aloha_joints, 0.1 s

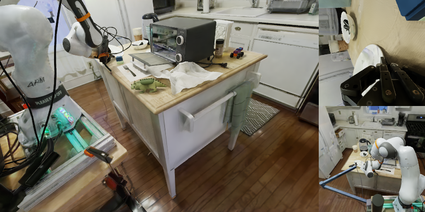R joints 40 31 6 -128 -144 137 73, 488 405 22, 82 27 -50, -47 -16 -87, 5. Camera -18 -644 377, 51 61 -60, 71 -70 -11
[0.695, 0.546, 0.104, -2.234, -2.505, 2.385, 1.282, 0.06]

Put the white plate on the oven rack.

[0.699, 0.482, 0.110, -2.281, -2.481, 2.395, 1.266, 0.00]
